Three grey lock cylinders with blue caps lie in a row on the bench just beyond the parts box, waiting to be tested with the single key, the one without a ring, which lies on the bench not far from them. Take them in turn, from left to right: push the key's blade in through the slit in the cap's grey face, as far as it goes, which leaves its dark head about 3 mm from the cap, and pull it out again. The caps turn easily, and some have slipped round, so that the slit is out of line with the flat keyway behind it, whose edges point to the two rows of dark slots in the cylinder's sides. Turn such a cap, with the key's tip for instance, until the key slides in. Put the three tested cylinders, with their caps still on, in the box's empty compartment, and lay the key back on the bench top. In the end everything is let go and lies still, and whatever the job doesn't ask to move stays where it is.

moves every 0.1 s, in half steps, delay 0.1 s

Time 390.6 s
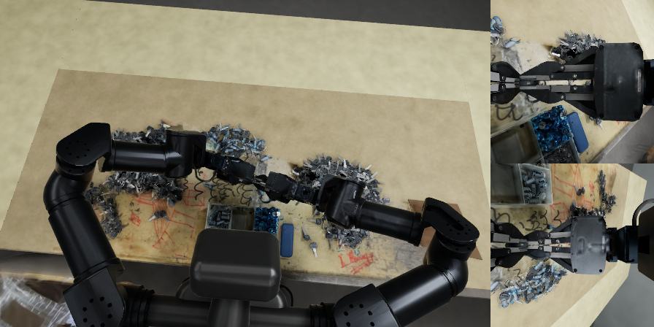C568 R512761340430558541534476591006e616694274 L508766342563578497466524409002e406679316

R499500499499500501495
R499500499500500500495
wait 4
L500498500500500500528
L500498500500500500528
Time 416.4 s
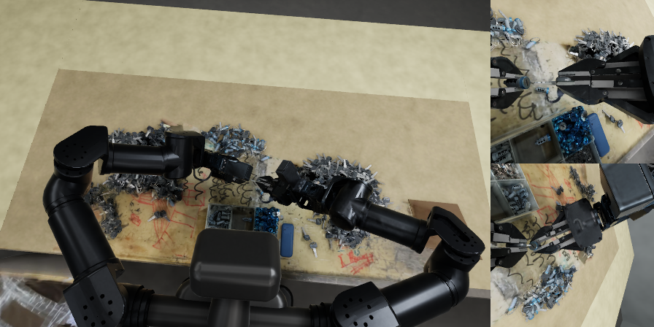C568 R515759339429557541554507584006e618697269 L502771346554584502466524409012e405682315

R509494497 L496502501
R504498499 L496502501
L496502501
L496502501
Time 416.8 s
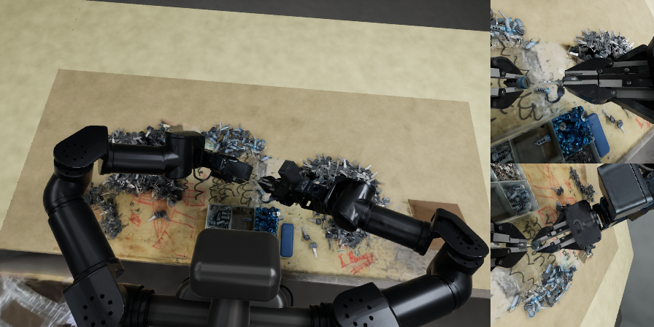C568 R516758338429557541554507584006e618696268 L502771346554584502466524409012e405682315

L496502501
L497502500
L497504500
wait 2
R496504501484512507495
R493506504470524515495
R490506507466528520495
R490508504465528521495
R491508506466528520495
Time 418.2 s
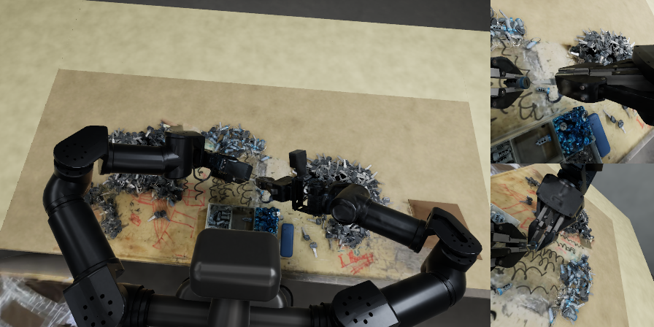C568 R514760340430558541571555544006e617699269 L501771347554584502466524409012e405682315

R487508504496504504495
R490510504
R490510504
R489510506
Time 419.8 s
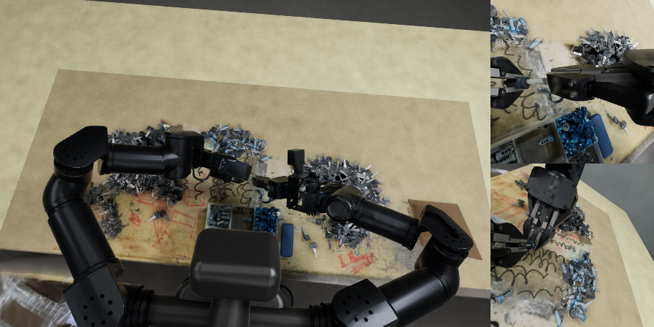C568 R511762342430558542571559537006e615702272 L500772347553585502467523409012e405682315

R496502501 L506496497
R496504501 L506494497
R499506501 L507494496
R496506501 L507496496
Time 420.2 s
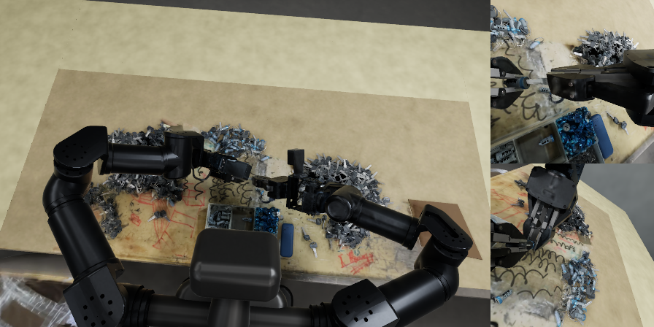C568 R511762342430558542571559537006e615702272 L500772347553585502467523409012e405682315

R494504500 L507494496
R493504499521482487495 L509494494
R493504499543464475495 L509494494
R494504500548458469495 L510494493
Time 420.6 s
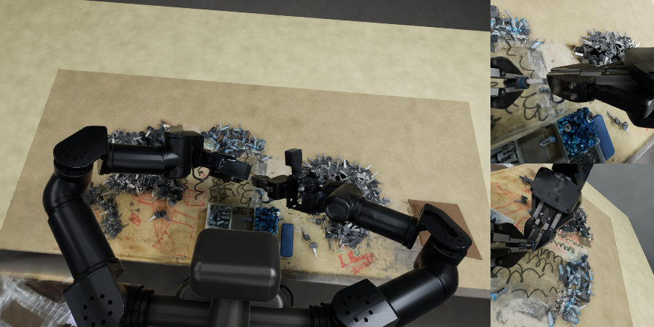C568 R511762342430558542571550550006e614702273 L500772348553585503467523409012e405682315

R496504499550458468495 L511492492
R496504499551458469495 L513492493
R494502500550458471495 L507496496
R496500499531472480495 L503498497
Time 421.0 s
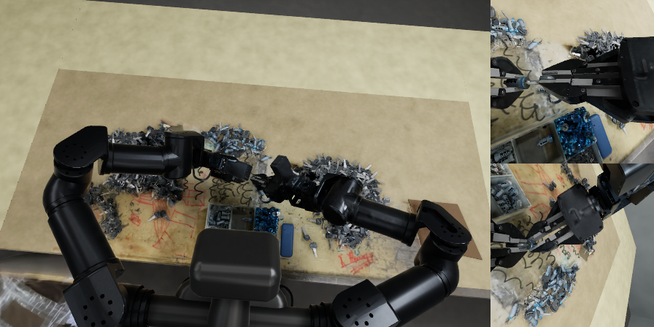C568 R510763342430558542557509582006e614700274 L501771347554584502466524409012e405682315

R497498497516486490495e499506499
R494502500516486490495e497510500
R491506503521482487495
R490506501484512510495
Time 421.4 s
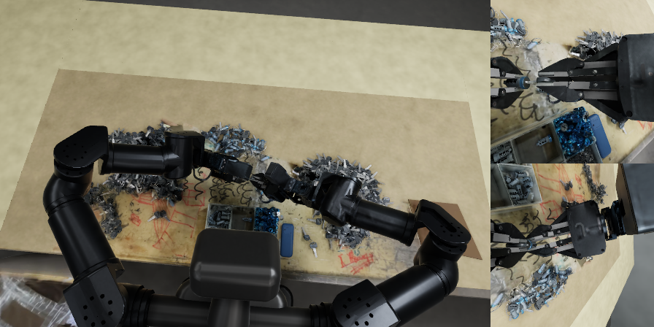C568 R510763343430558542545490589006e614700275 L501771347554584502466524409012e405682315

R492504500446544534495 L503498497
R493504501490508507495 L504496496
R493504501545462475495 L506496497
R492504500516486490495 L503498497
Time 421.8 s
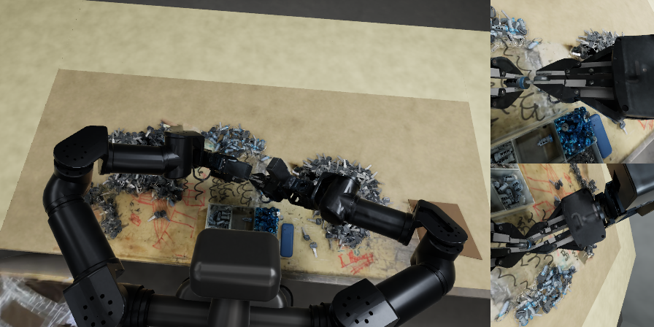C568 R509764343430558542550499586006e613702275 L501771347554584502466524409012e405682315

R493504501473522515495
R490506504483514511495e492522500
R489508506506496497495e491518503
R486510506509492494495
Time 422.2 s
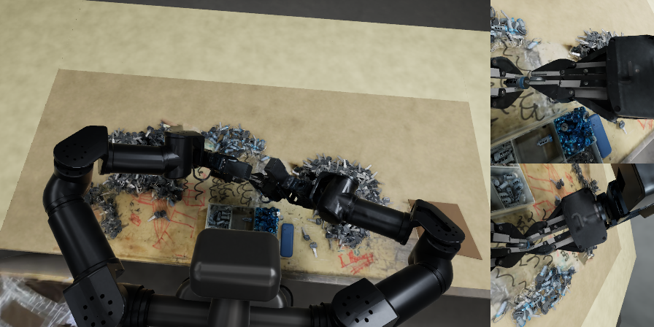C568 R508765344430558542553503585006e612703276 L501771347554584502466524409012e405682315

R486510506507492496495
R490506504504496499495
R490506504496504504495 L506496497
R489508506490510507495 L507494496
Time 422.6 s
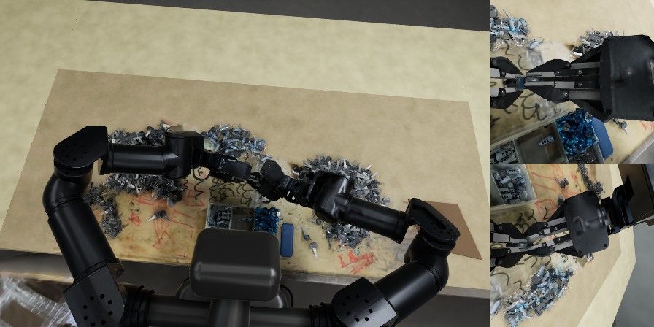C568 R506766344430558541550499587006e610705277 L500772347553585503467523409012e405682315

R486510506494504503495 L509494494
R486512506503496497495 L513492493
R500500500500500500495 L516490490500504494490
R500500500500500500495 L518488487500504494490
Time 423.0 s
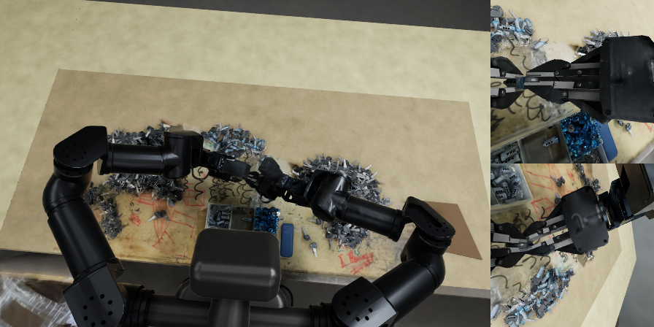C568 R505767345430558541552502586006e609706278 L498773348552586503468523408012e404682315

L518488490500504494490
R497502503 L516490490
R496502501 L516490490
L516488490
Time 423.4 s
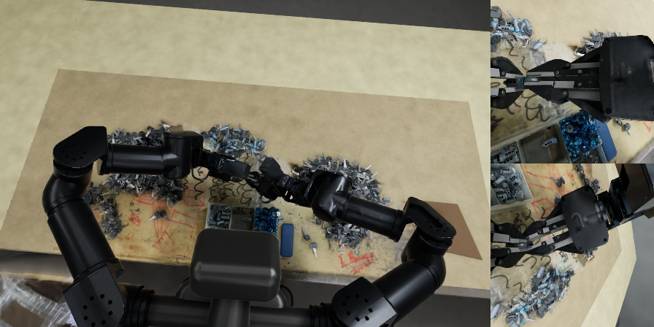C568 R505767345430558541552502586006e610705278 L499773348552585504468524408012e404682315

R504496493 L516488490
R510490485 L517490489
R511490486 L514490492
R506494492 L509494497
R501496496 L506496500
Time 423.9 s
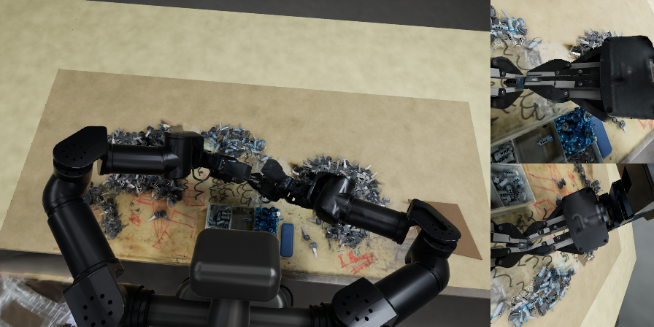C568 R507766344430558541552501586006e611704276 L501771347554584502466524409012e404682315

hold
hold
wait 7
R496502499514488492495
R494504500528476483495
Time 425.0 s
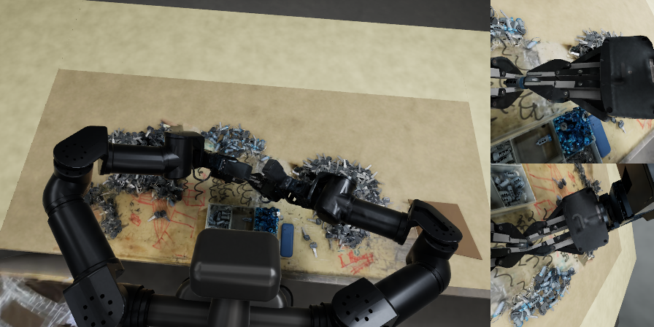C568 R507765344430558542550499586006e611704276 L501771347554584502466524409012e405682315

R493504501493506504495
R492506500452538528495
R492506500490508507495
R492506500538468479495
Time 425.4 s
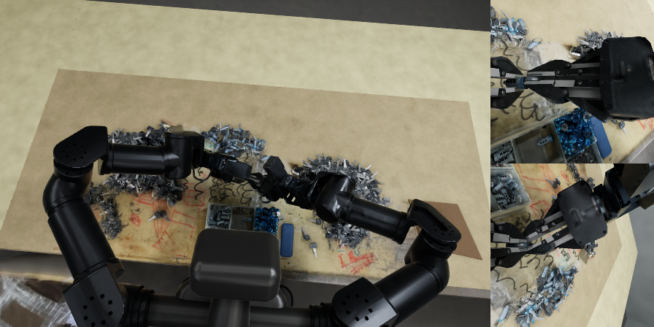C568 R507766344430558542555507583006e611705276 L501771347554584503467524409012e405682315

R490508499514486492495 L503498494
R489508500476518513495 L504498496
R486510503482514510495e487524501 L506496494
R484512504501498499495e487522504 L507494493
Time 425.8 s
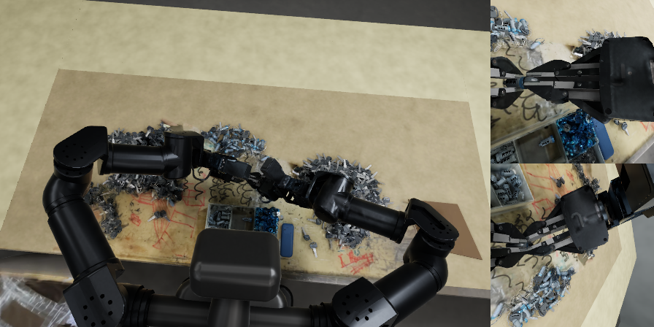C568 R506766345430558542553503585006e610705277 L500772348553585503467524409012e404682315

R500500500500500500495 L510494493
R500500500500500500495 L513490490
L514490492
R496504501 L511492492
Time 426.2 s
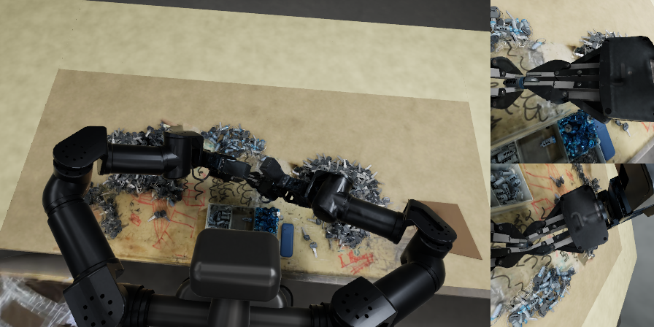C568 R505766345430559541553503585006e610707276 L499772348553585503468524408012e404682315

R496504501 L511492492
R510492490503498500495 L511492492
R523482478504496499495 L511492492
R528478478 L507496493
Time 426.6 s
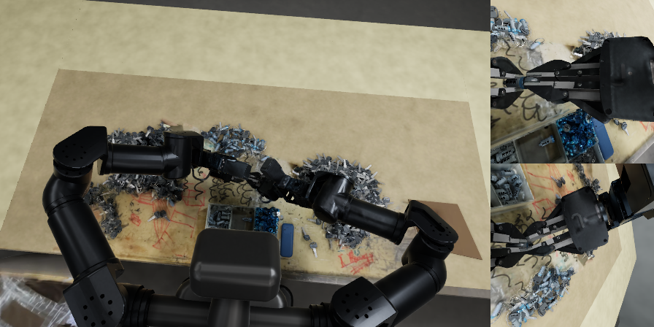C568 R507766344430558542552501585006e611706275 L501771347554584502467524409012e404682315

R526478483 L497502503
R526478483 L494504506
R528476483 L494504506
R534470483 L489512497500496508490
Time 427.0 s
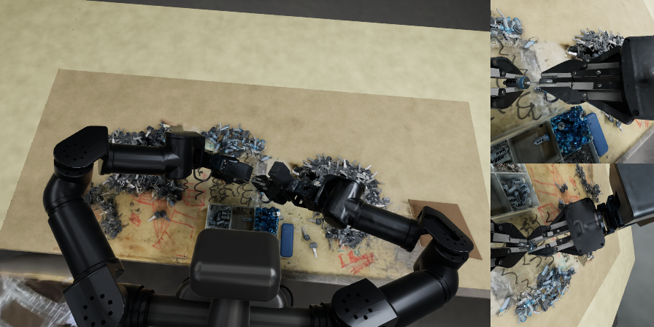C568 R512761340430558541551501586006e615702270 L502771346555584501466524409012e405682315

R538468482 L482518490497494514490
R555458479 L489520457491490525490
R568450472 L492522438488484534490
R579442469 L503514424490484535490
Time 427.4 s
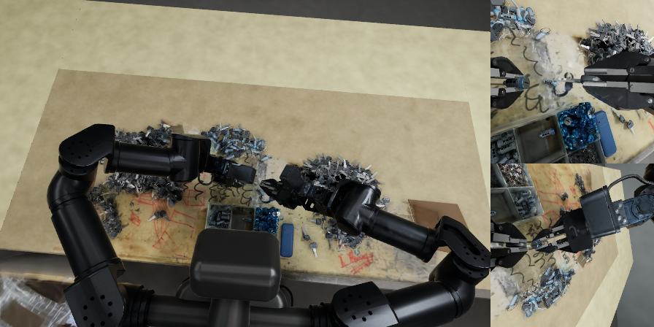C568 R519754334429558540550502587006e621695261 L499774342543590502471516406012e410680317

R585438467 L503514426493482538490
R589436465 L506516424494482540490
R589436465 L505518422494482540490
R584440468503504497495 L503528432493484532490
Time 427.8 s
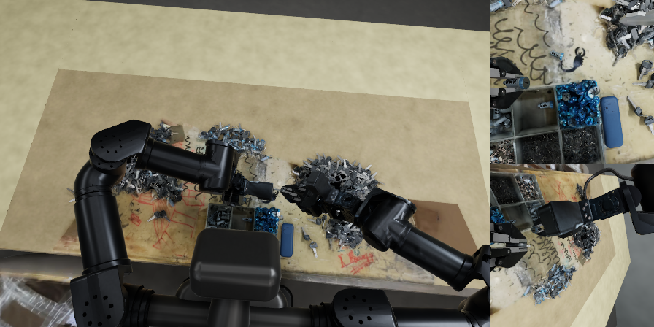C568 R534742325428558539549502587006e626684243 L499777327515599502483505402012e426681322

R578444471503504497495 L503538441494486525490
R567452476503504497495 L497548460498492516490
R558460482503506497495 L499550473497498506490
R534478492e490468465 L493546487
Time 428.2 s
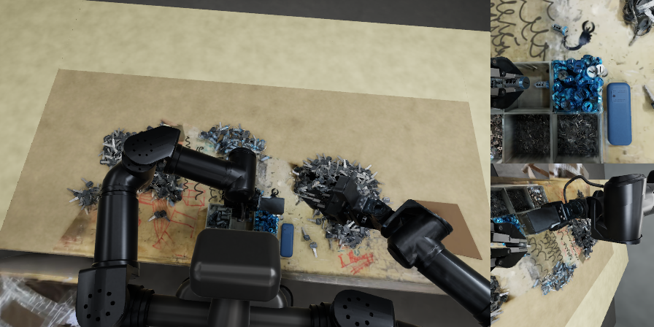C568 R547731318429558540550502587006e625675226 L500784317501600501490501401012e439688322

R517492500e494480489 L493540493e509514497
R507506499 L490536493e506512497
R507504501 L486536494
R507502504 L483532491
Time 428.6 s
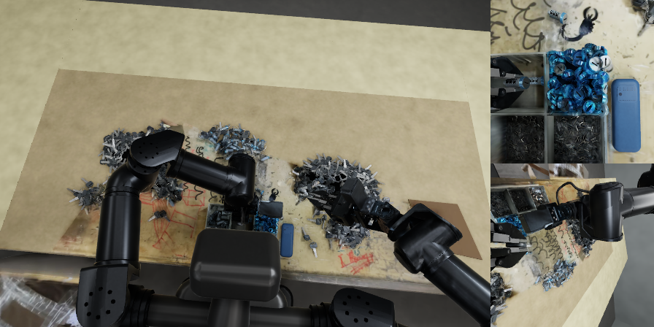C568 R549729317430558541551501586006e624671222 L500791316501600500490500400012e440691322

R507502504 L480528486
R507500504 L482520490
R507500504 L486516491
R507502504 L490510496
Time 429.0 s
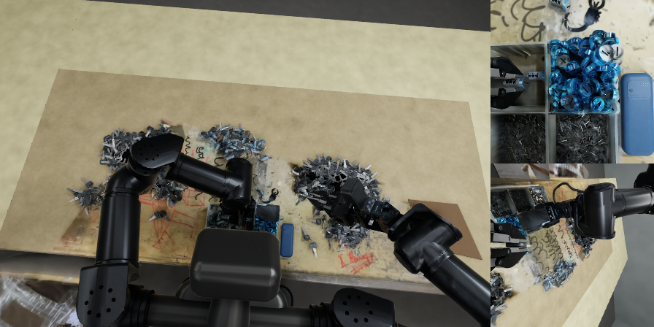C568 R549729317430558541551501586006e624671222 L498795315501600500490500400012e439694322

R507502504 L493506496
R507502504 L493504499
R507502504 L494504497
R507502504 L494504497
R506502503 L494504497
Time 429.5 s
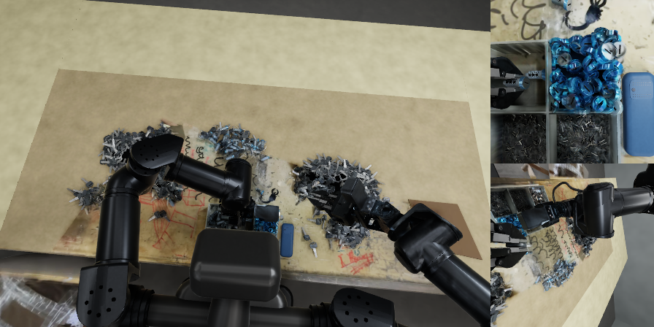C568 R549729317430558541551501586006e624671222 L497796314501600500490500400012e439695321

L494504497
L494504497
L496502499
hold
